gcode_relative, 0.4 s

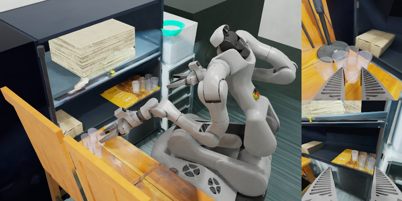R 336 -252 167, 92 2 -38, 2 -100 -1, 119. L 547 260 56, 75 38 -54, 45 -89 0, 49. Camera -221 1463 1256, 31 -76 -56, -93 -38 0

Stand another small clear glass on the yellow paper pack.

T2 G91 G1 X-3.9 Y-43.3 Z20.1 A-0.2 B0.1 C-8.2 S43.6
